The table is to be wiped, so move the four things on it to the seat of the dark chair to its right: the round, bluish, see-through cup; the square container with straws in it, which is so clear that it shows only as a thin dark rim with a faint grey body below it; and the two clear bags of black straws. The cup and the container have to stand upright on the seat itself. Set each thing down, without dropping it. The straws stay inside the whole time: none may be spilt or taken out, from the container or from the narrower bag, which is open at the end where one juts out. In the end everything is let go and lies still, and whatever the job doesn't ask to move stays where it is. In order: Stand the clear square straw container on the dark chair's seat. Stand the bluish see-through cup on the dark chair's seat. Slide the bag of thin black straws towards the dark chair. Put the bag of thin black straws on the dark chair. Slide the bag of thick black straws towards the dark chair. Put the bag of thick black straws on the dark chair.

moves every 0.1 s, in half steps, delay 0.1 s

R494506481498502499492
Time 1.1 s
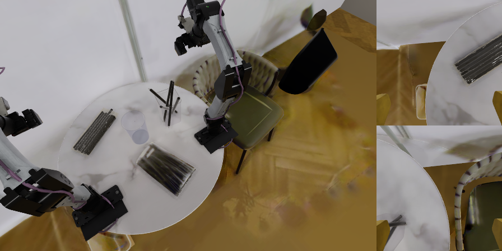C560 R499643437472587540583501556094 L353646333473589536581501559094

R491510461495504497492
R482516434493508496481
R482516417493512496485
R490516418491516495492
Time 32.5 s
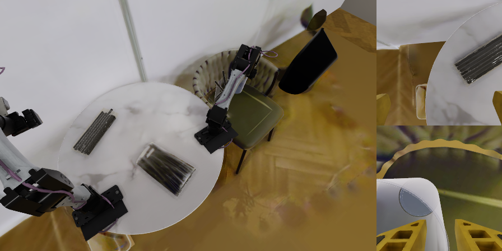C560 R601748494515595526587500450026 L353646332473589536581501559094

R503504499
hold
R504498500
R504498500
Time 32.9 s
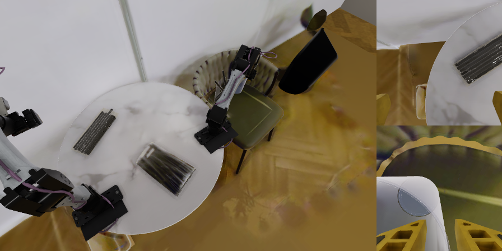C560 R600750494514596525586500450026 L353646332473589536581501559094

hold
hold
hold
hold
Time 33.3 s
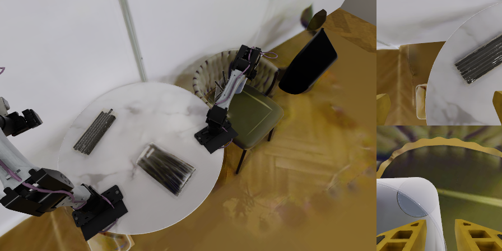C560 R601749494515596526586500449026 L353646332473589536581501559094

hold
R502484505
R504468509
R503444508
R499432502
R491398486
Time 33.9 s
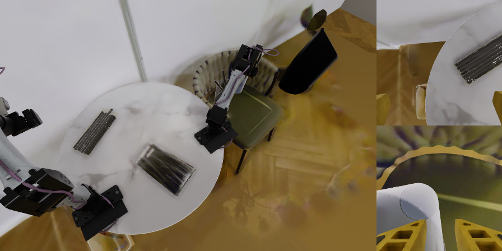C560 R602746496515595527586500449026 L353646332473589536581501559094

R489356483
R487302482
R487268482
R470264471505498498500
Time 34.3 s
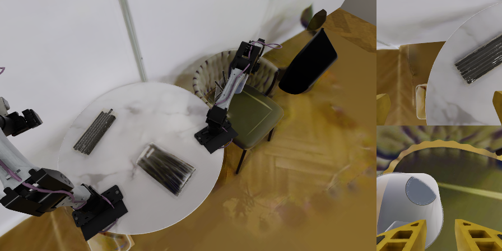C560 R601731494514596524586500449026 L353646332473589536581501559094

R449280455502494501500
R404324430496490503505
R373356419494486503500
R332402411491480504506
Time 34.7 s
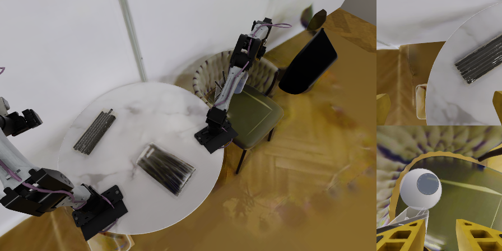C560 R596699488516595528587500450029 L353646332473589536581501559094

R318432417495476502500
R317462414496476503507
R326472419500478500505
R334472425504480497507
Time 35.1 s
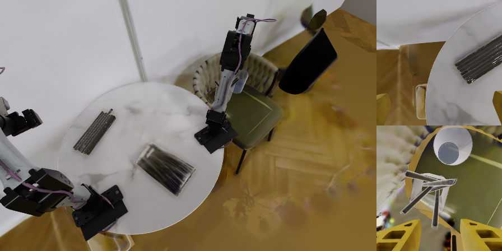C560 R567690474509597525593501463037 L353646332473589536581501559094

R336470429506480497500
R338472425506482497507
R341476420505482498500
R347480407504484497507
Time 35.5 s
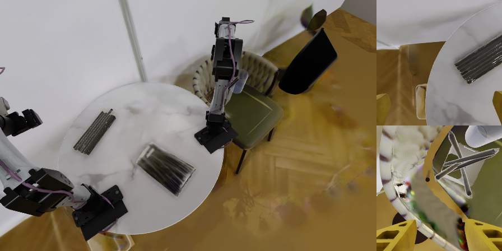C560 R539687463505596526597501477045 L353646332473589536581501559094

R352484399504482497505
R361488381501482498508
R371492370499482497506
R387496358499482497509
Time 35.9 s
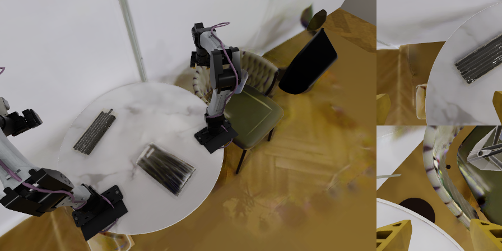C560 R512684449500596529600502493054 L353646332473589536581501559094

R398500350497480496506
R414502340497480496509
R425504337498480495506
R442508330500480496509
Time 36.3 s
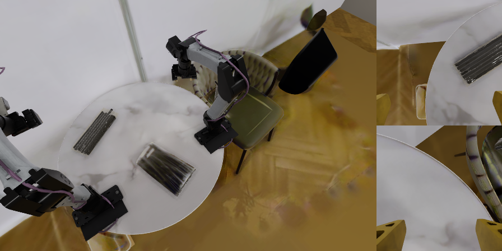C560 R490684426494596528599502513065 L353646332473589536581501559094

R453510329501480494507
R463510332501480494510
R467510337503482495507
R472512341505482496509
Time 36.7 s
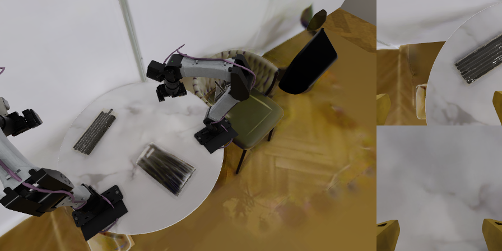C560 R476684396488596525594503535077 L353646332473589536581501559094

R470512345505484494506
R477510348506484497508
R482506351508482502505
R508510353507480504506
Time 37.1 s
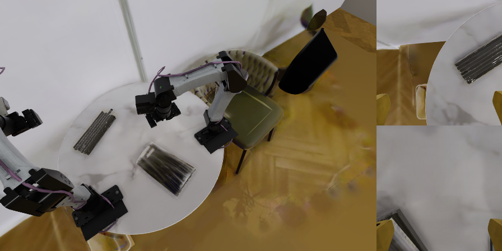C560 R469688367486597522585500553088 L353646332473589536581501559094

R524514357507480504500
R545520366507480504500
R556522371506480505500
R572526382503482506500
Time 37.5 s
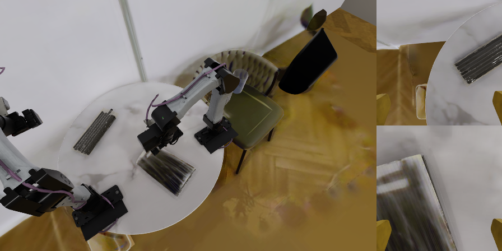C560 R473692340483596520574499567092 L353646332473589536581501559094

R580526388503484506500
R588526395503486506500
R590528396503486506500
R588528399503486506500
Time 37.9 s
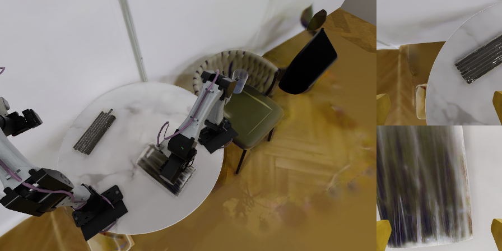C560 R485696322480596518564499577092 L353646332473589536581501559094

R585526405502486505500
R566520429502490505500
R552512452503494504500
R527502483
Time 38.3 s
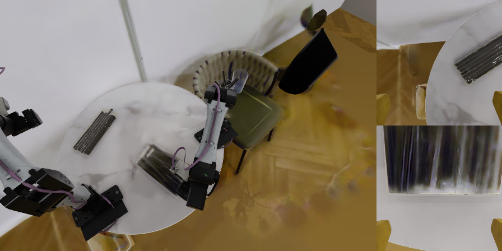C560 R500703302476596515554500584092 L353646332473589536581501559094

R512496502
R507496513
R507496517506500501500
R507496517506498501500
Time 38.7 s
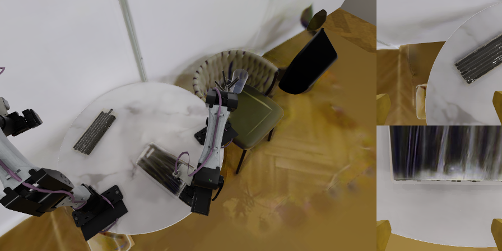C560 R501703299476596514555502583092 L353646332473589536581501559094

R507496517506498501500
R507496517506498501500
R505496516506498501500
R503496515
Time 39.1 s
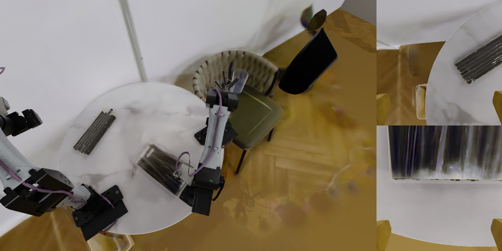C560 R502703299476596515555501584092 L353646332473589536581501559094

R500496513
R500496509
R499496506
R497496501
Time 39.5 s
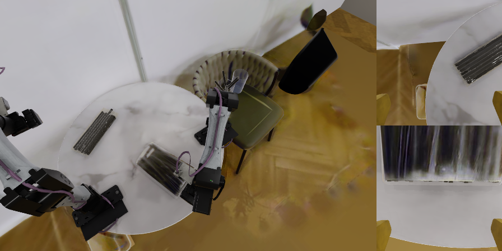C560 R502703301476596517555499584092 L353646332473589536581501559094

R498496499
hold
hold
hold
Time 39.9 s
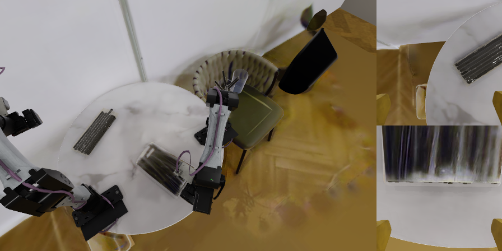C560 R502703301475595517554499584092 L353646332473589536581501559094

hold
R499522497
R499544497500502500500
R499570497
R498586490497504501500
R484576496
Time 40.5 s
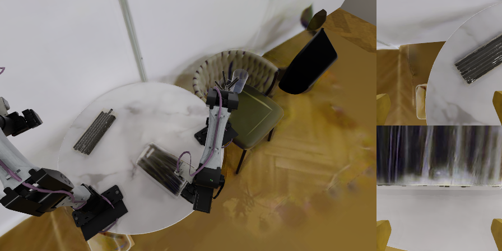C560 R502708303475595518555499584092 L353646332473589536581501559094

R470558500
R452532514
R441520528
R433512546
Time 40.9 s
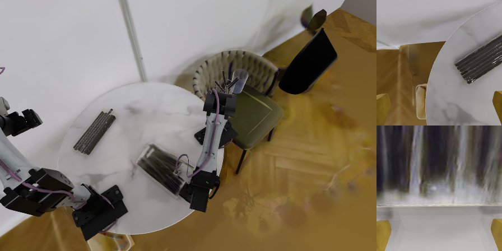C560 R499716306476595519557498582092 L353646332473589536581501559094

R430502552496496500500
R429498555495494502500
R428498557496492503500
R428502560497490501500
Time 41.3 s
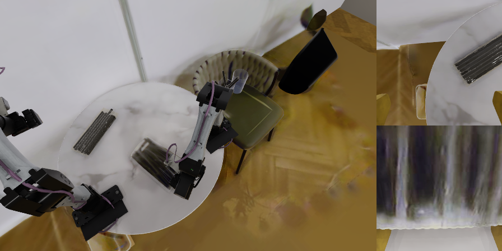C560 R490716316477595519559498581092 L353646332473589536581501559094

R427502559497490501500
R424502560498490504500
R427502559498490504500
R427500559498488504500
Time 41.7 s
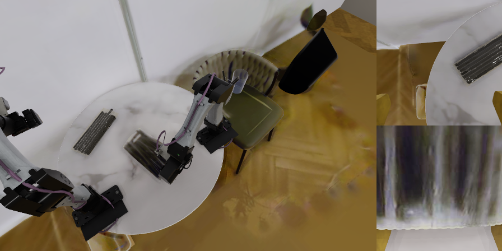C560 R480716328478596519560498580092 L353646332473589536581501559094

R424500560496488503500
R424500560496488503500
R424502560496488503500
R435502547496488503500
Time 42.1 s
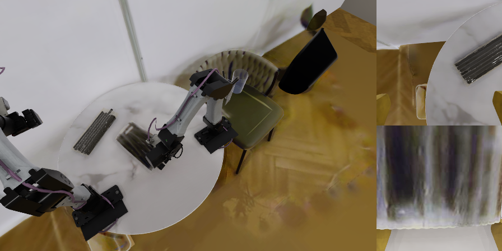C560 R469716340477595519560498580092 L353646332473589536581501559094

R443502536496488503500
R465482511495482502500
R480462494495480502500
R484428483493468501500
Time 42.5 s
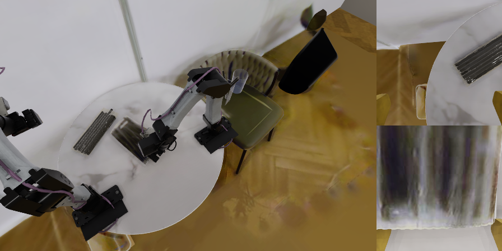C560 R464716348477595520557497582092 L353646332473589536581501559094

R481400476493458501500
R453410478494436499500
R432436483496416495500
R411472490497402492500
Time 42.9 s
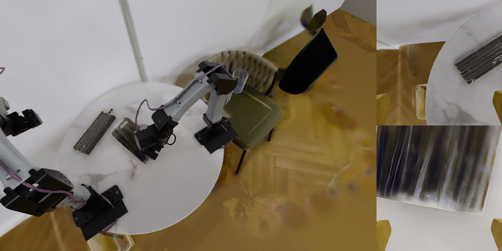C560 R460702346471595513540499592092 L353646332473589536581501559094

R398492488498392490500
R389502479497384492500
R383500473496378495500
R381496474492376498500
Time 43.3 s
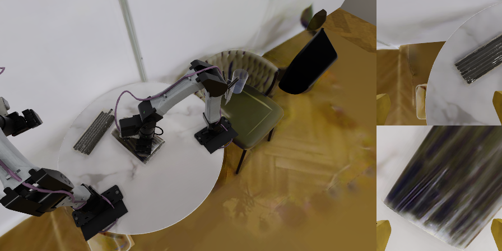C560 R446700347475597503496496600092 L353646332473589536581501559094

R381494474491376500500
R390498477491382500500
R401502478490386497500
R427506480491404495500
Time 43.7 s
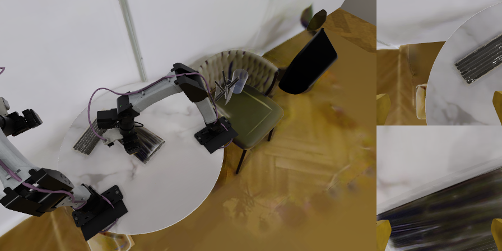C560 R427698346479597490446497584092 L353646332473589536581501559094

R448508482491422495500
R479510484491448495500
R492510485489468494500
R495510488488482496500
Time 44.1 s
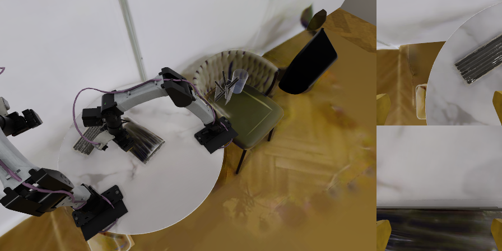C560 R420697345485598485421498561092 L353646332473589536581501559094

R488510489488490498500
R483512489488492501500
R480512490488494501500
R484510492490496502500
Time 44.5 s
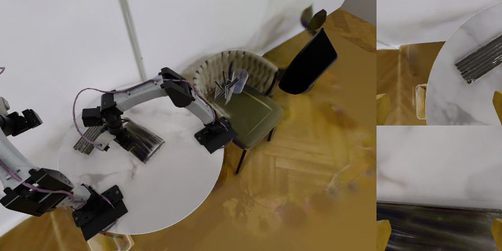C560 R420698345488598483418500557092 L353646332473589536581501559094

R487504491492498503500
R490498493494500503500
R494496495
R496498498
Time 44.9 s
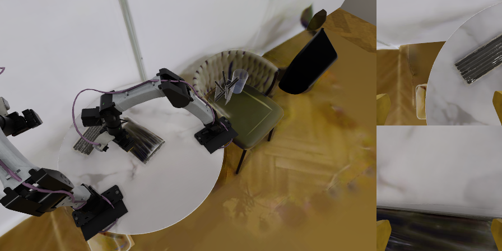C560 R419699344488597479417502556092 L353646332473589536581501559094

hold
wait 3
R497506485501504498500
R491512466501508498500
R489542465503508499500
